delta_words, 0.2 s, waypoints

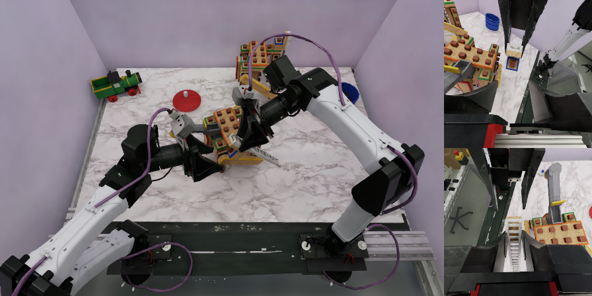R 53 584 338, -83 46 -33, -25 22 94, 31. L -20 604 304, 94 15 32, 35 -35 -87, 71. Camera 848, 0 88 48, 100 0 0

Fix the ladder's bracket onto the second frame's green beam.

R left 3 up 7 near 4 tipnear 2 ccw 1 tipleft 2 close 31 L right 10 up 19 near 1 tipaway 7 cw 4 tipright 1 open 1
